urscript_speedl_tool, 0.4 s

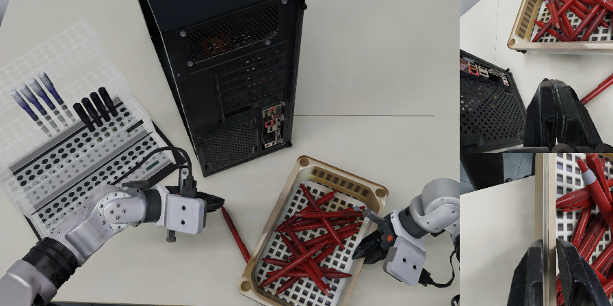R 166 792 198, -59 76 -26, -79 -47 39, 9. L -70 705 270, 80 55 24, -10 52 -85, 0. Camera 868, -6 89 45, 100 7 0

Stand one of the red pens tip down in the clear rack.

speedl(in_tool([-0.007, -0.024, -0.019, -0.07, -0.07, 0.12]), a=5) # right
rq_move(255) # right
speedl(in_tool([-0.038, 0.049, -0.024, -0.33, -0.16, 0.23]), a=5) # left
rq_move(186) # left
